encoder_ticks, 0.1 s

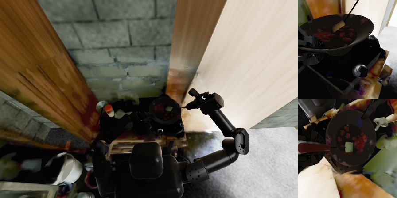R joints -108 -78 79 -105 -33 68 76, 477 -387 336, 32 36 -87, 78 -62 3, 17. L joints -57 29 -57 -108 -31 3 -65, 488 -82 194, 35 -62 -70, -34 62 -71, 6. Camera -65 -17 1179, 62 -4 -78, -10 -99 -3
821,1163,2952,848,1675,2822,2908,17,1400,2382,1396,817,1700,2079,1313,6

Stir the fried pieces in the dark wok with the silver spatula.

817,1137,2952,828,1677,2814,2919,0,1400,2382,1396,817,1700,2079,1313,0
